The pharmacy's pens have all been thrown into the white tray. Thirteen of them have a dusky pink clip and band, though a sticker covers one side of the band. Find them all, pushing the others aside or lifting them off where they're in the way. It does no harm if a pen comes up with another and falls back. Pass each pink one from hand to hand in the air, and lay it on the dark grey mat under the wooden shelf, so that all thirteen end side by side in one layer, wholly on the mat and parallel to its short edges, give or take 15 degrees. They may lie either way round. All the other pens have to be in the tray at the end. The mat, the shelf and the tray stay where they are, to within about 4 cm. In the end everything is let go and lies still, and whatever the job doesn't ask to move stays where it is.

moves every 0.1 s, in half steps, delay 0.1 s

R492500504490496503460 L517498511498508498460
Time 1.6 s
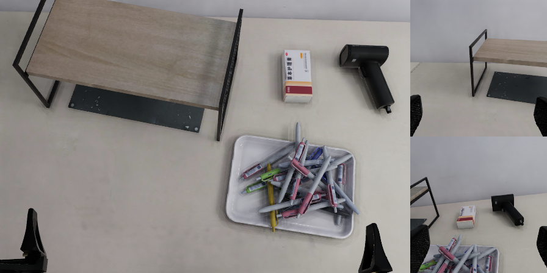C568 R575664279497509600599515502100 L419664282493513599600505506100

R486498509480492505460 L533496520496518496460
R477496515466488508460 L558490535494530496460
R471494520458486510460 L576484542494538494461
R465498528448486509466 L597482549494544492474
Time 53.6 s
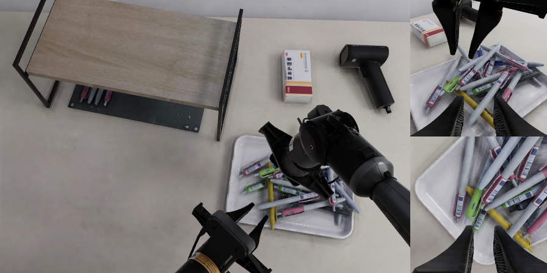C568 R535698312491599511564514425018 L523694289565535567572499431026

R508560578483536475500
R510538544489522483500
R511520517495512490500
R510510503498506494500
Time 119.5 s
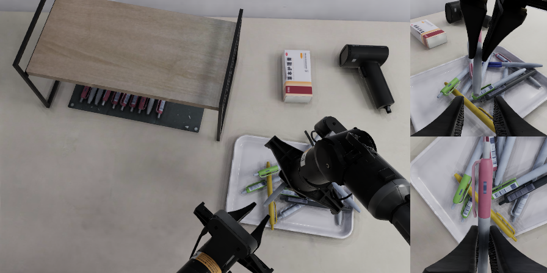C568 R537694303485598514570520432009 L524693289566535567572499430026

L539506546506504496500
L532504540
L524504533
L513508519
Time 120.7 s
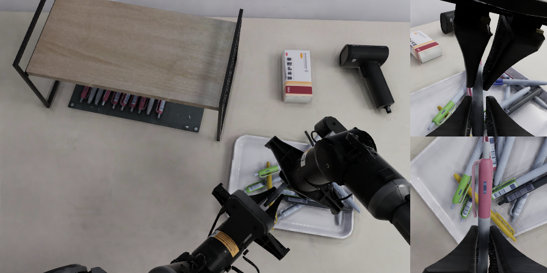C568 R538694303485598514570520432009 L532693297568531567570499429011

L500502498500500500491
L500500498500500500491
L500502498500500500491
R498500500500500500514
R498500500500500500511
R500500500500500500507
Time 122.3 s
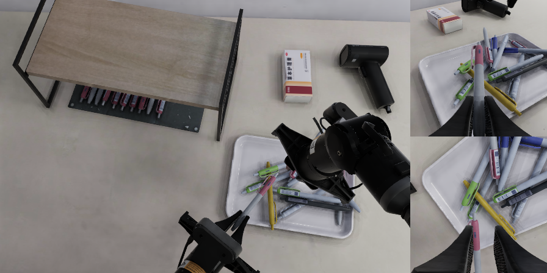C568 R540687308487598516571520433019 L513700287557537574579500439009

R543544546493490484500 L359520556494454502491
R543542546493492484500 L381524595496460500491
R543542548493492482500 L400524618500466500491
R543544548493490482500 L421528628502474500491
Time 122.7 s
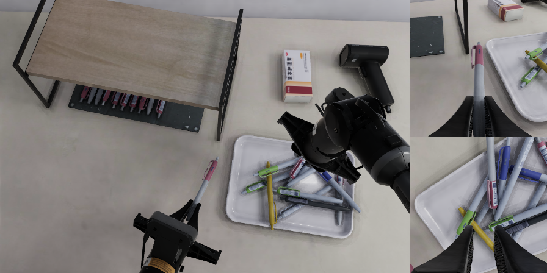C568 R546692316493599514575514436019 L492703296536541584592499461009

R543544548493490484500 L433530632502478500491
R542542544493490484500 L449528631502482498491
R542540540493492484500 L457526630504486498491
R538536534493492486500 L469528626504490500491
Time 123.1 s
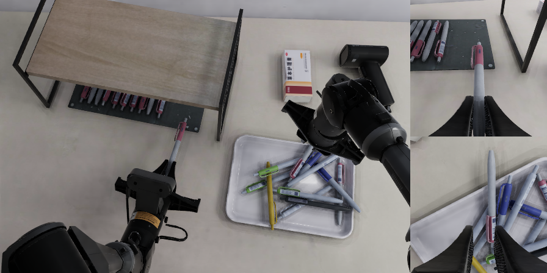C568 R551698325500599513579508439019 L480708318523540588597499475009

R536534530493494486500 L476530621504492500491
R531528524493494488500 L490528605
R527526519493496490500 L497526590504498502491
R520518507494496492500 L501518554
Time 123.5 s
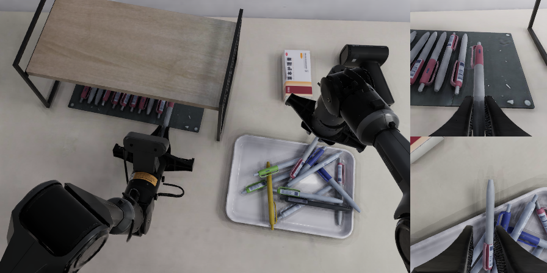C568 R556703331504599513581504442019 L477713338519537591598498480009

R514514499494498494500 L501512526
R510510493494498496500 L498506508
R510510493494500496500 L498504502
R510510493494500496500 L498504502
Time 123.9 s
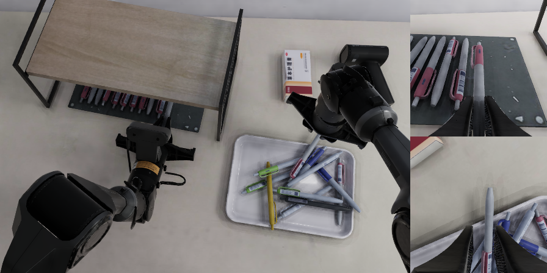C568 R557703333506599512582503443019 L477714343519536591598499480009

R510510493494500496500 L498504502
R508508494
R506504496
hold
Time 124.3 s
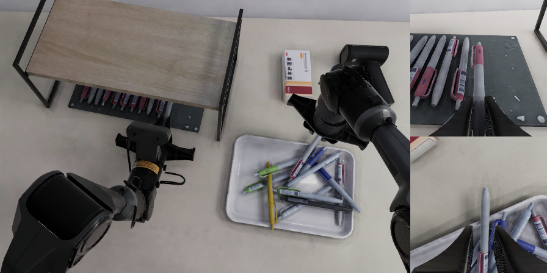C568 R557704332507599510582500442019 L477715343519537591598499480009

hold
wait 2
R502518502 L503502520
R504536506 L508506540502500500491
R506552508 L511512555504500500491
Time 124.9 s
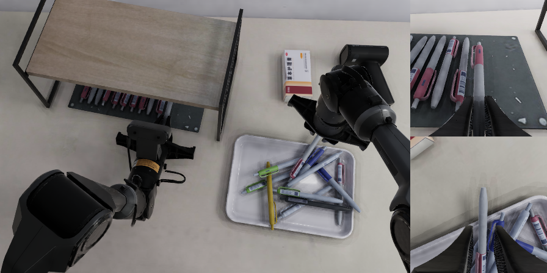C568 R558706332507599509582499442019 L477715345519537591598499480009

R506560508 L513518559506500500491
R504554506 L510522544
R502544504 L505524528
R500526502 L503516512
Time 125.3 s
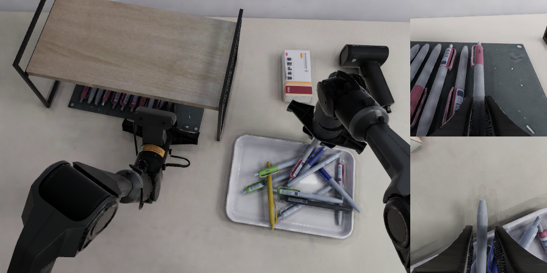C568 R559714333508599508582499442019 L479718354519534592598500480009

R500514500 L502508504
R500508498
R500506498
R498504498
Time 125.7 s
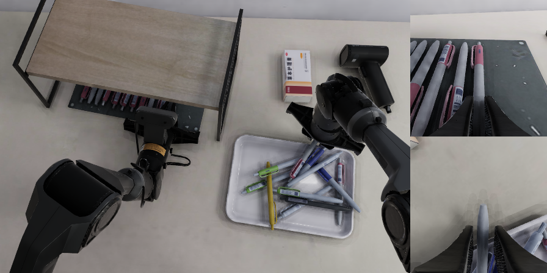C568 R559716333508599509582499443019 L479720355519534592598500480009

hold
R500500500500500500480 L502498500500500500514
R500500500500500500480 L500498500500500500508
R500500500500500500491
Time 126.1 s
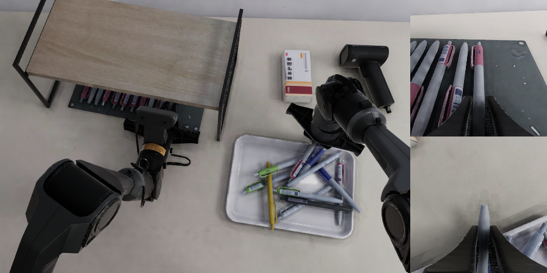C568 R559716333507599509582499443009 L479720355519534592598500480015

R500500500500500500491
R500500500500500500491
hold
hold
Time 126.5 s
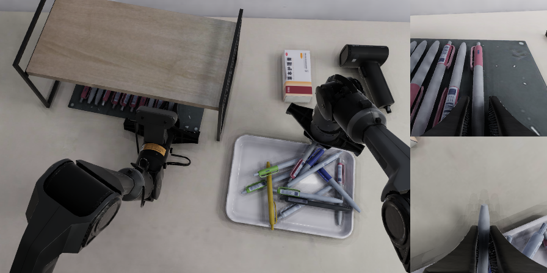C568 R559716333507599509582499443009 L479720355519534592598500480017

R498480498 L495488474
R498462498 L489478449
R493434490500502502491 L485464415500500498500
R487410487 L492452392502502498500
R466408464505506510491 L507446377504508496510
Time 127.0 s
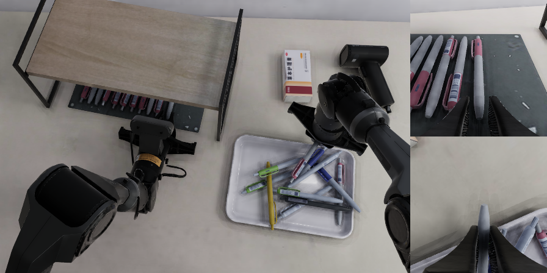C568 R560712332508599509582498442009 L477717345520536591598501478017

R445418441505508518491 L521444373504514496510
R427440414503512524491 L547446373504522496505
R419458400502514528491 L565450374502526496500
R417466400502516528491 L577452376502530496500
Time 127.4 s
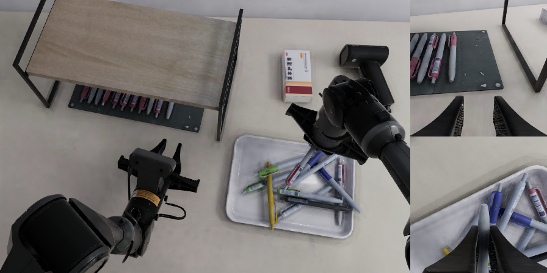C568 R554700324503599511580504440009 L481709327528536589595501470026

R417468406505516528491 L579454374502532496500
R430470424505514524491 L579458374500532498500
R441474439505512522491 L579460374500532500500
R462482466503510516491 L577464376498532502500
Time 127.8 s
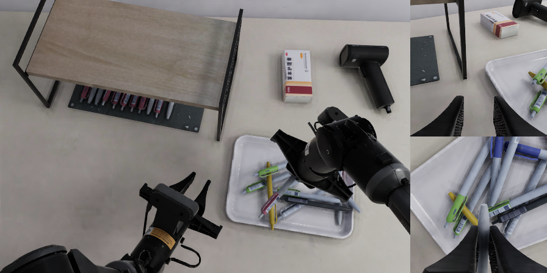C568 R541696307490599512574516434009 L499700303548534581586499449026

R477488483503506510491 L576468378498532504500
R486490495500504506491 L560476395498528504500
R490492499 L551478413498522502500
R490492499 L531486450498512500500
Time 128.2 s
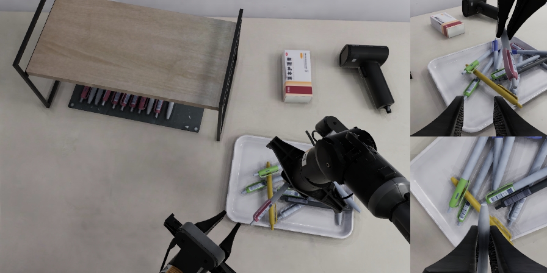C568 R539695304487598513571519433009 L510695285561535571575500434026

R490492499 L513492479
R492492498 L502498496
R494494500
R496496500
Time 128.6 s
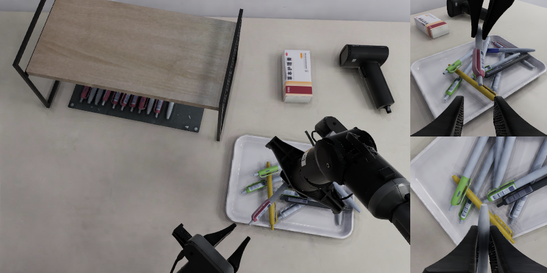C568 R538694304486598514571520432009 L514693279566535567571500430026

R498496502
hold
hold
hold
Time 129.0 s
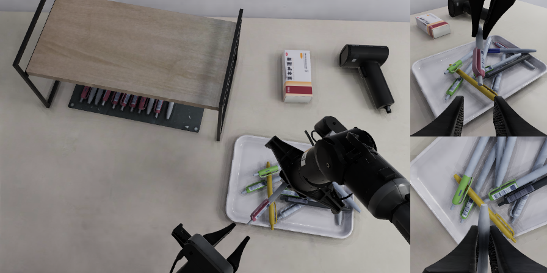C568 R538694304485598514571520432009 L514693279565535567572500430026

hold
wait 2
L515498513
L530496528498500502500
L540498540
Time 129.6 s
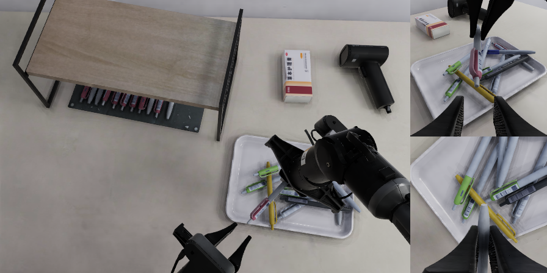C568 R538694304485598514571520432009 L515693280565535567572499431026

L541504548498500506500
L534510538498500506500
L526510531
L513512517
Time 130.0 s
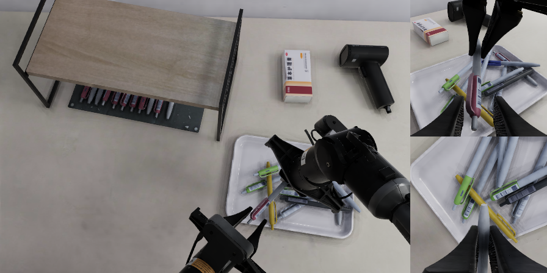C568 R538694304485598514571520432009 L522691287564536568573498432026

L505510510
L500510504
L500510504
L500510504
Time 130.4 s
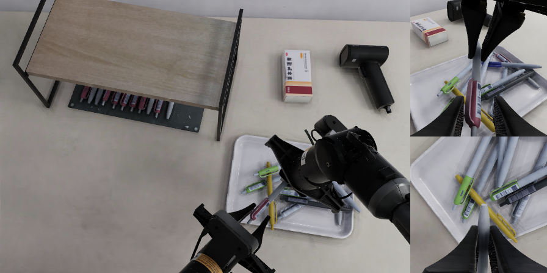C568 R538694304485598514571520432009 L523692288564537567573498432026

L500510504
L500506502502502502473
L500502502500502502473
L500500500500502500488
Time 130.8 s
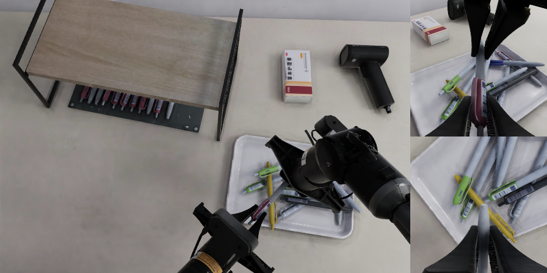C568 R538694304486598514571520432009 L523693289564538567573499432013

L500502498500502500489
L502500498500502500489
L500500498500500500489
R498500498500500500514
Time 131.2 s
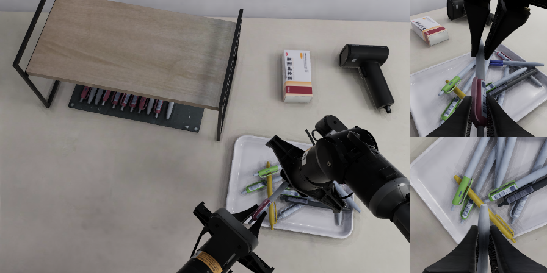C568 R538694304486598514571520432009 L523693289564537567573499431012

R498500498500500500511
R498500498500500500507
hold
hold
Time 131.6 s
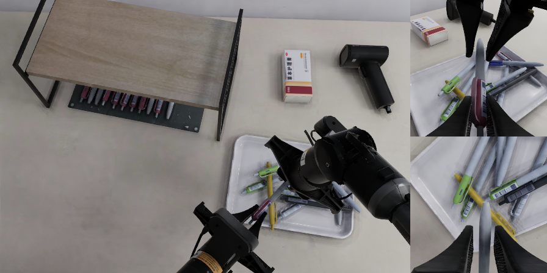C568 R537694304485598514570520432019 L523693289564537567573499431012

hold
R508476498 L479514487500496500490
R514450495 L459528474498494502490
R530460504500490496500 L412528467496476504490
R545482510496480492500 L376524469492458502490
R559518519495470488500 L360520512494446500490
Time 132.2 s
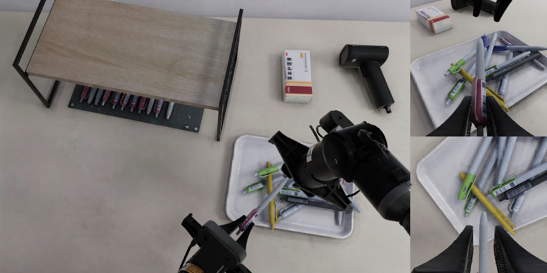C568 R538688304485598514571521433019 L518697285562540568574501432012

R563538523493464486500 L361518554496444500490
R567554524491460486500 L385522596500452498490
R570556526491458486500 L404526623502458496490
R570556528493458484500 L425530638504466496490
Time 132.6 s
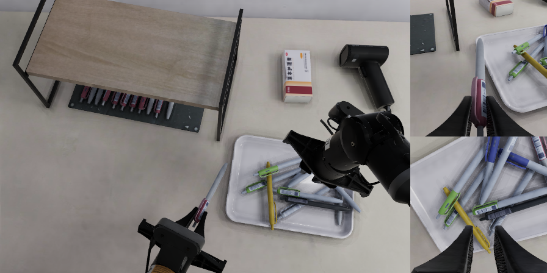C568 R549692307488599509584515447019 L494702292537544582591501459012

R570554530495458484500 L444532641506474496490
R572554530495458484500 L461528640508482494490
R572554532495458484500 L469526640508484494490
R566550533495462486500 L479524633508488494490
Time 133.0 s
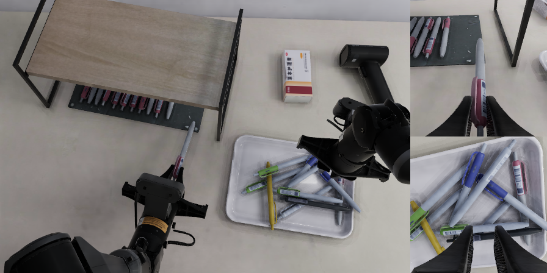C568 R559700311493600503594508466019 L484708316523543587597501474012

R560546529497464488500 L485522629508490496490
R549538523497470490500 L494522612508494496490
R541532522499476490500 L501522596506498498490
R529522514500484492500 L503514558
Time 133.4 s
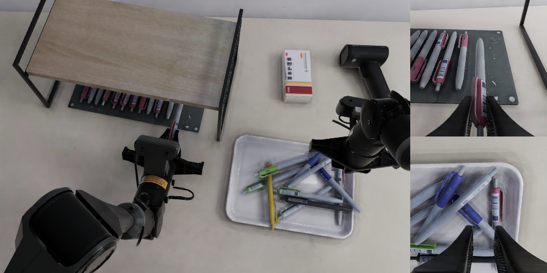C568 R567707315497600500598502483019 L481713337519538591598499480012

R519514511500490494500 L504506528
R512510507500494496500 L503502510
R510508505 L502500504
R510508503
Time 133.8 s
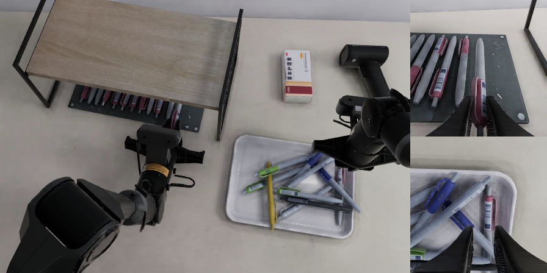C568 R569708316499600500599501487019 L482714341519537591598500479012

R508510504
R508508504
R504504504
hold
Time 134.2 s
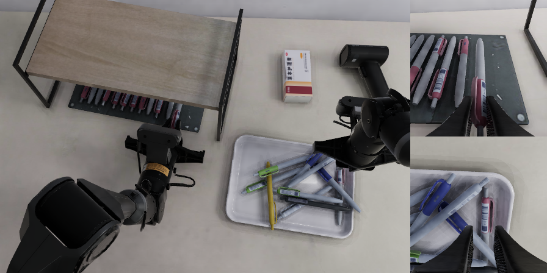C568 R570709316500600499599500488019 L482714342519537591598499479012

hold
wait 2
R502528502 L503504520
R502554504 L508508538502500500490
R502564500 L511514551504500500490
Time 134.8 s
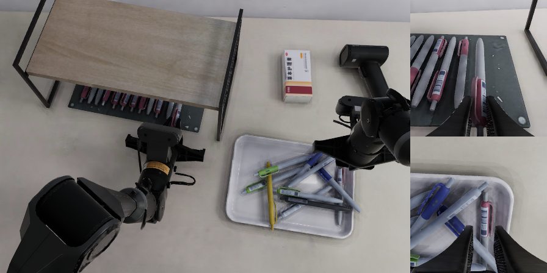C568 R570711317500600500599500488019 L482715344519537591598499480012

R502564492 L511518553
R501540490 L508522540
R502520492 L505522524
R496508492 L503516510
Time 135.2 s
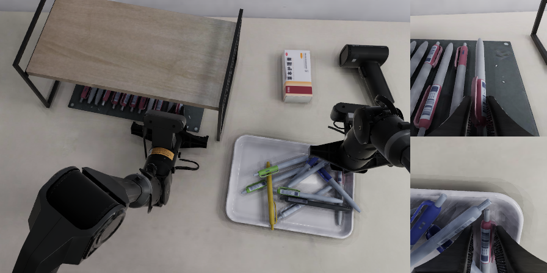C568 R570719318500600501599500489019 L484718352519536591598499480012

R491506490 L502508502
R485506491
R486506493
R488504493
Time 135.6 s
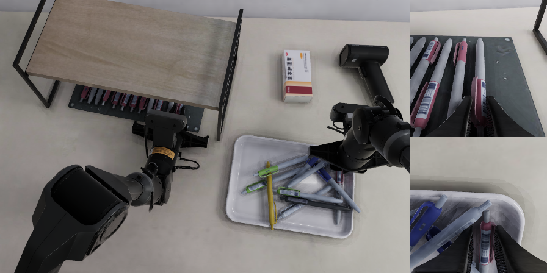C568 R570720318500600500599500489019 L484720352519536591598500480012

R492504492
R494502494 L500498500502500500514
R494502494 L500496500502500500507
R500502492
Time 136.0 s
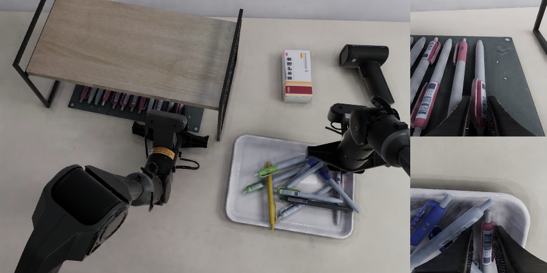C568 R569720318501600500599500489019 L484720352519536591598500479014

R508500492
R506502492
R504504492
R502508492
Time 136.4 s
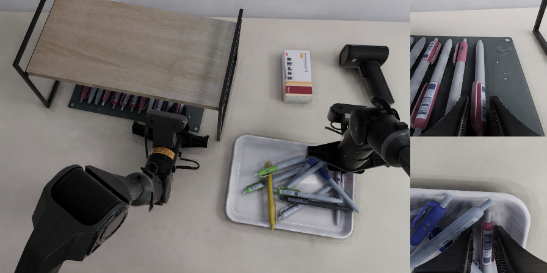C568 R569720318501600500599500489019 L484720352519536591598500480019

R502512492
R502510492
R502510492
R501510490
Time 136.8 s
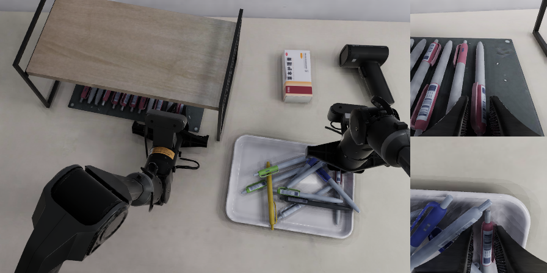C568 R569720318500600501599500489019 L484719352519535592598500480019

R501510490
R501510490
R501510490
R502510492496502500480
R502510492496502500480
R499510490496502502491
R497510490496500502491
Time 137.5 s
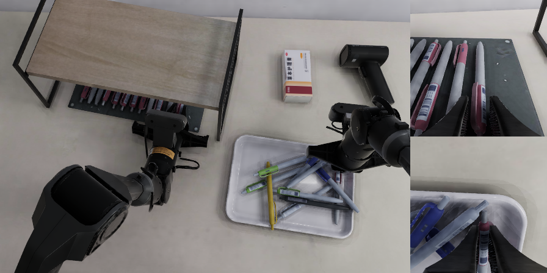C568 R570720318501600501599499489009 L484719352519535592598500480019

R497510490496500502491
R497500490506500500491 L497494482
R497492490514500499491 L492488466
R497484488518502499491 L489476443
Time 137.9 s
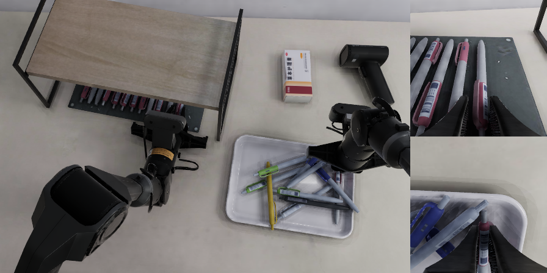C568 R570720318501600503599500488009 L483720351519536591598501480019

R500476492522500497491 L490464426
R501470516520500497491 L495458412502502496508
R502466540518500497491 L499456408502504496508
R506466566512500499491 L513456403500508496505
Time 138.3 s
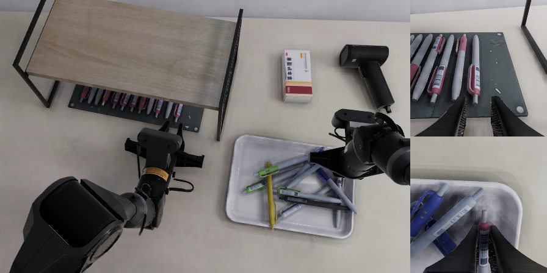C568 R570718317502599512599499488009 L482714338521536591597502477024

R507462586510500499491 L523458403500512496500
R509466590 L537460402500518496500
R510470582 L547464401500522496500
R507446560 L555464403500524496500
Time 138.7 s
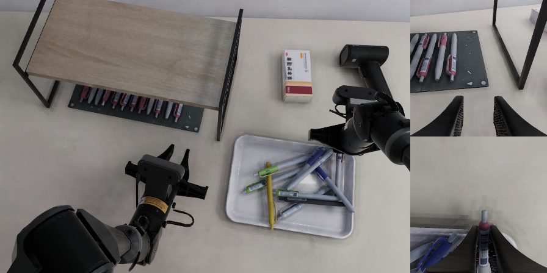C568 R571715331503598517599499488009 L487708321531536588594501467026

R502420540 L559466403500524496500
R465414486499520510491 L559466403500524498500
R431418440497536518491 L559468403498526498500
R397430403495554526491 L557470403498526500500
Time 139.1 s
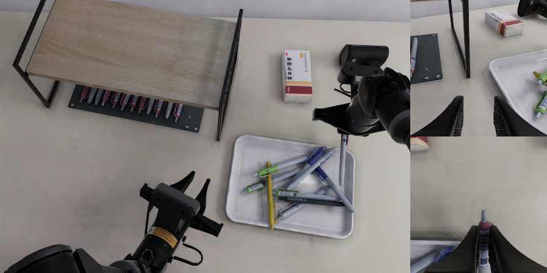C568 R570706334503599516599500484009 L498701305546534582588500452026

R378444386494560530491 L557474401496528502500
R373454381492564532491 L553478403496526504500
R375458381492566532491 L551480407496526504500
R393460402496558528491 L542486424496520504500
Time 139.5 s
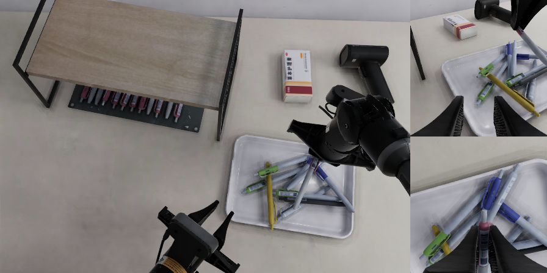C568 R552699316494599512588511453009 L508695288559533573578499437026

R410464419499548524491 L535490436496516502500
R444472455501530516491 L520494463496508502500
R471478480503516510491 L511498483
R488482495502506506491 L506500496
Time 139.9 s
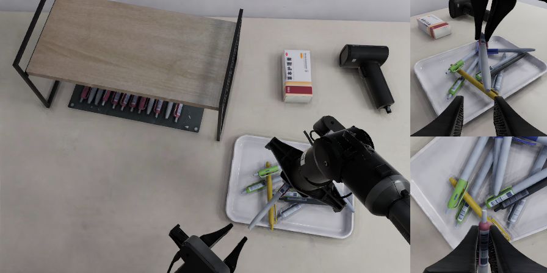C568 R538696304487598512572518433009 L513693279565535567572501430026

R492484498 L504500498
R494484500 L504500498
R494484500 L504500498
R496486500
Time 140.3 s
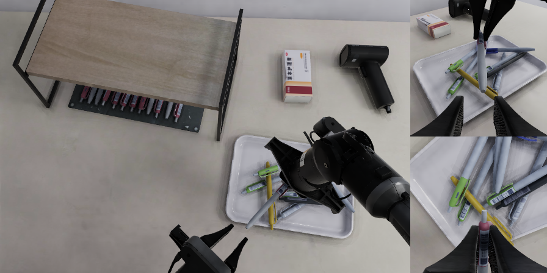C568 R538695304487598513571519433009 L513693279565535567572500430026

R496490500
R498494500
hold
hold
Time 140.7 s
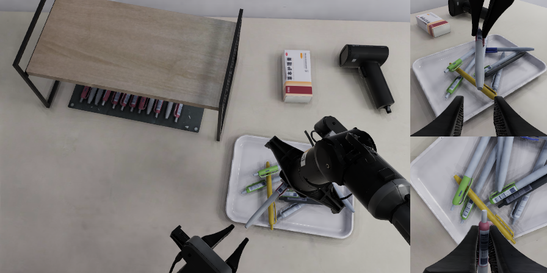C568 R538694304485598514571520433009 L514693279565536567572500431026

hold
L515500515
L530498528498498502500
L540500540
L541506546496498506500
L532512540498498506500
